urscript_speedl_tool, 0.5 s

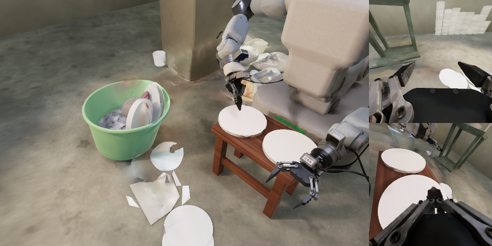R 231 621 821, 10 48 -87, -88 -36 -30, 0. L 278 631 416, -80 29 -53, -56 -3 83, 101. Camera 698, 0 65 76, 100 0 0

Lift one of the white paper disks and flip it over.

speedl(in_tool([0.021, -0.036, 0.039, 0.07, -0.09, -0.35]), a=5) # right
rq_move(255) # right
speedl(in_tool([0.000, 0.000, 0.000, 0.00, 0.00, 0.00]), a=5) # left
rq_move(0) # left
